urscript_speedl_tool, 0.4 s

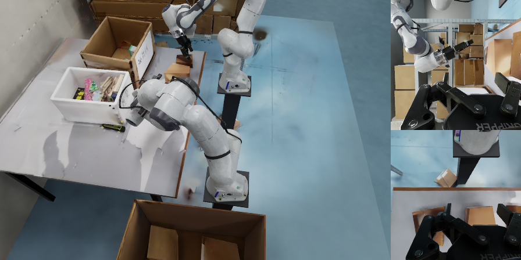R -30 1081 1348, 42 90 -9, -16 -3 -99, 88. L -200 1021 1048, 39 0 92, 0 100 1, 88. Camera 1256, 0 83 56, 100 0 0

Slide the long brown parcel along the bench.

speedl(in_tool([0.000, -0.001, 0.000, -0.01, 0.02, -0.01]), a=5) # right
rq_move(0) # right
speedl(in_tool([0.000, 0.000, 0.000, 0.00, 0.00, 0.00]), a=5) # left
rq_move(0) # left
